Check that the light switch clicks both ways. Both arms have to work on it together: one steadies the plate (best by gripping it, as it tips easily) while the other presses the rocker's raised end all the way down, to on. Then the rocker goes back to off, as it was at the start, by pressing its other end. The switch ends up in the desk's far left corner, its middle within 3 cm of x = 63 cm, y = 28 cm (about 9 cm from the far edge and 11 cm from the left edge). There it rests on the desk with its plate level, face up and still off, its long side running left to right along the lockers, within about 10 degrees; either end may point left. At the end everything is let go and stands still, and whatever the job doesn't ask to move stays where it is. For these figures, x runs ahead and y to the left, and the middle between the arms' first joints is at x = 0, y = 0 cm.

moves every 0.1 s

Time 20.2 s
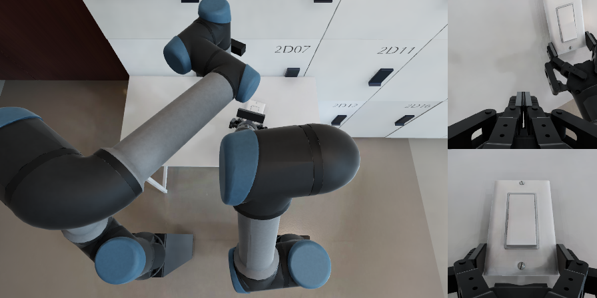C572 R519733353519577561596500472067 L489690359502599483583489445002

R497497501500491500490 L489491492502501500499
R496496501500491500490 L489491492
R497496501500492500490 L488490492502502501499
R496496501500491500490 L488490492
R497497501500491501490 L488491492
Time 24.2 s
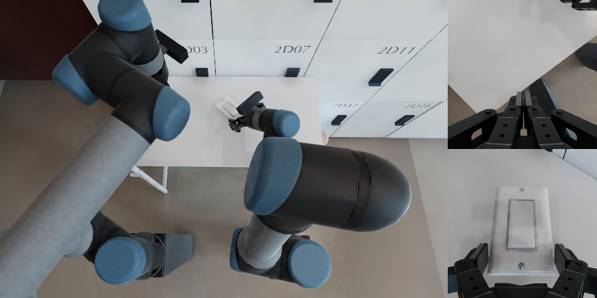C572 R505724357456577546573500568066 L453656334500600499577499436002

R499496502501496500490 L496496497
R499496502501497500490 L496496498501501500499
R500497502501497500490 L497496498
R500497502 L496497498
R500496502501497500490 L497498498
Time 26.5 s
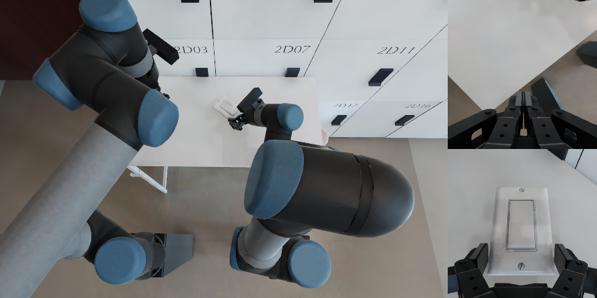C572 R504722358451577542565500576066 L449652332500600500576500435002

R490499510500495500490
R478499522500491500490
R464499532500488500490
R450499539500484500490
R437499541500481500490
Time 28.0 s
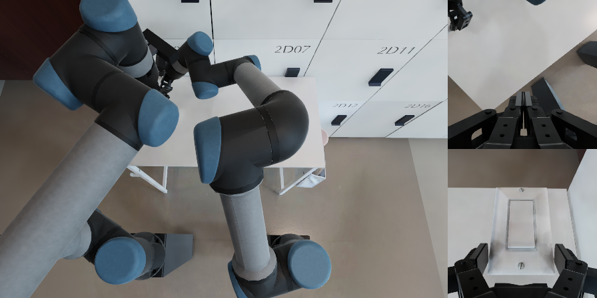C572 R428720390436576501501500600066 L449652332500600500576500435002

R494503498
R498503498
R499503498
R499503498
R499503499
R499502499
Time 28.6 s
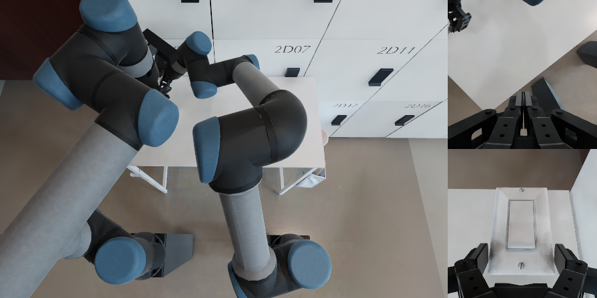C572 R427721389435576500501501600066 L449652332500600500576500435002

hold
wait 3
R500511500
R500532500
R500540499
R500527499
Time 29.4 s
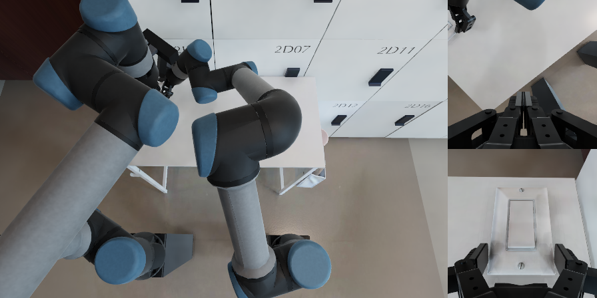C572 R427730389435576500501500600066 L449652332500600500576500435002

R500509499
hold
hold
hold
R501501500500500500519
R501500500500500500519
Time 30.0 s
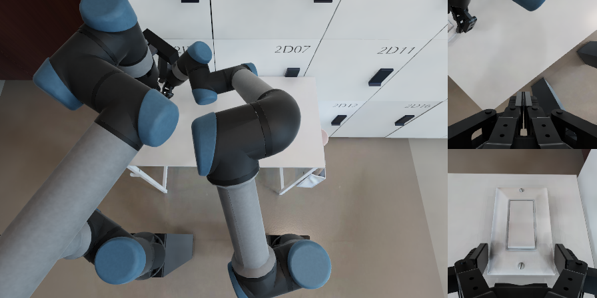C572 R427731389435576500501500600069 L449652332500600500576500435002

R501499500500500500519
R501498500500501499512
R505489500
R508479500
R512465501
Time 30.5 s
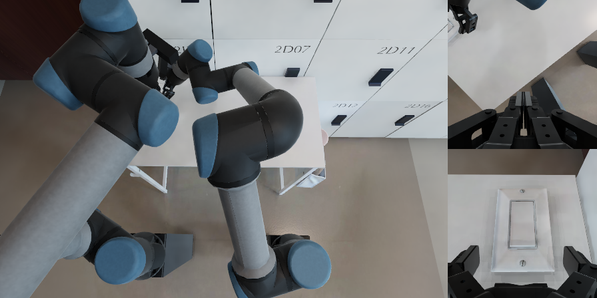C572 R429728389436577500501501600085 L449652332500600500576500435002

R515457502
R517452502
R517451502
R511466501
R506482501
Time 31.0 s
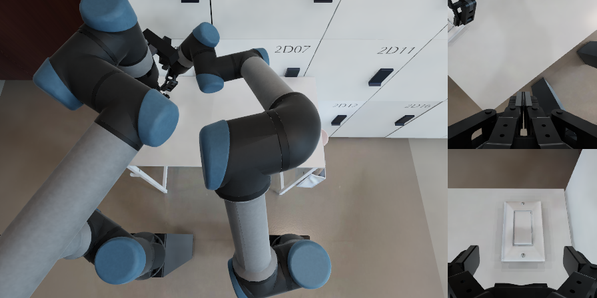C572 R434712389436577500501501600085 L449652332500600500576500435002

R502494502
R502494502
R501494502
R501494501
R501496501
R501497501
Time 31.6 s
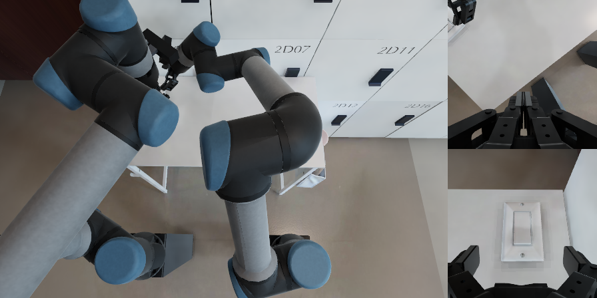C572 R435711389436577500501501600085 L449652332500600500576500435002

hold
hold
hold
hold
hold
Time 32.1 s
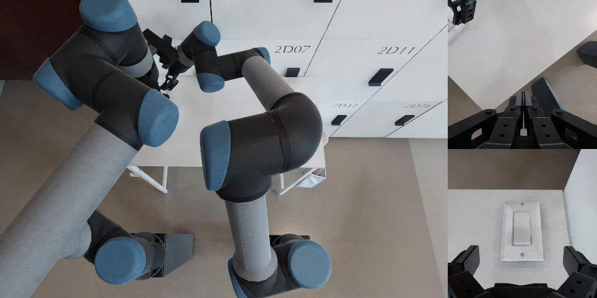C572 R435710389436577500501501600085 L449652332500600500576500435002

hold
hold
hold
hold
hold
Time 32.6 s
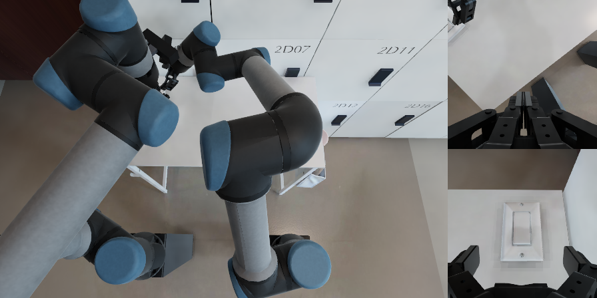C572 R435710389436577501501501600085 L449652332500600500576500435002

hold
hold
hold
hold
hold
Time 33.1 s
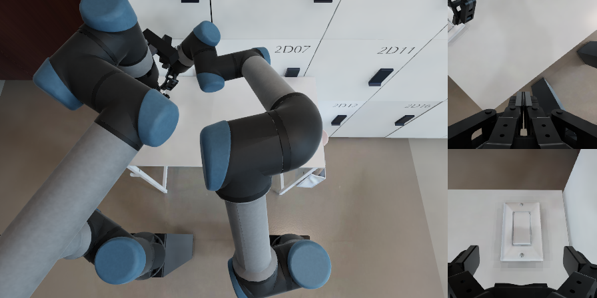C572 R435710389436577501501500600085 L449652332500600500576500435002

done
